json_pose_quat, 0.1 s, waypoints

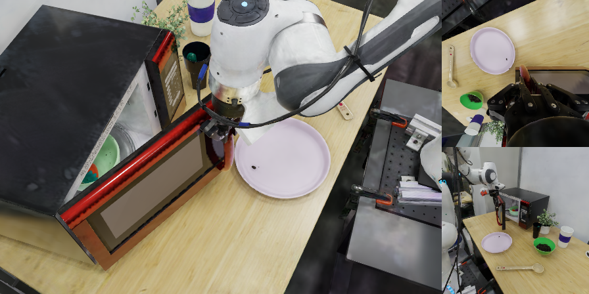R 500 242 239, 7 -5 -100, 44 90 -1, 23. Camera 339 714 972, 19 -50 -84, -94 -35 0
{"arm": {"position": [0.500, 0.242, 0.239], "rotation": [0.039, 0.228, 0.973, -0.016], "gripper": 0.023}}

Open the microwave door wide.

{"arm": {"position": [0.474, 0.264, 0.240], "rotation": [0.050, 0.227, 0.972, -0.013], "gripper": 0.000}}
